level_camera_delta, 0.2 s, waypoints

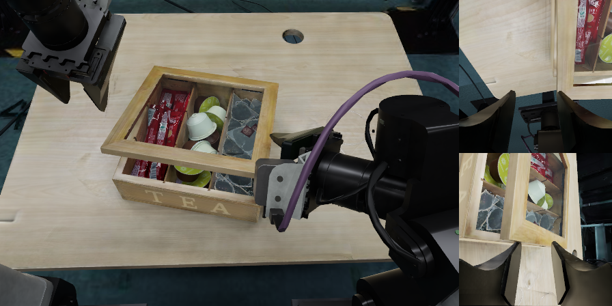R 67 414 255, -78 39 49, 5 -75 67, 36. L -191 368 315, 3 98 21, 97 2 -24, 50. Camera 557, 1 85 52, 100 -1 0

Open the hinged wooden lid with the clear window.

R496434531497503523499 L456504521509513496504
